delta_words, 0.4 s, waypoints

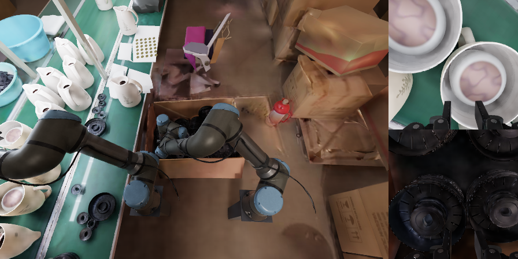R -201 1235 506, -1 98 -18, 100 0 -5, 30. L -994 826 408, -7 98 17, -53 -17 83, 30. Camera 1088, -1 88 47, 100 1 0

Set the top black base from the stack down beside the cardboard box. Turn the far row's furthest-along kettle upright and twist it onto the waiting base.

R right 6 down 48 near 15 close 1 L right 5 down 34 near 18 cw 2 close 1
